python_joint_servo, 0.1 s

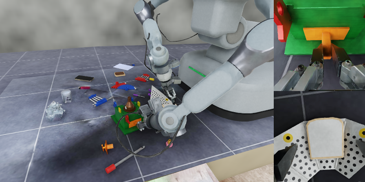R joints -16 72 -76 83 -29 11 -63, 186 2 56, -30 3 -95, 7 100 1, 95. L joints 36 -57 33 -45 -20 -20 43, 428 119 32, 17 -75 -64, -98 -22 0, 14. Camera 642 747 584, -28 -83 -48, -95 31 0
right.servo_j([-0.276, 1.264, -1.332, 1.444, -0.504, 0.191, -1.095])
right.gripper.move(0.095)
left.servo_j([0.627, -0.998, 0.580, -0.790, -0.346, -0.342, 0.752])
left.gripper.move(0.014)

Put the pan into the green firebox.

right.gripper.move(0.096)
left.servo_j([0.628, -0.998, 0.580, -0.789, -0.346, -0.345, 0.752])
left.gripper.move(0.026)
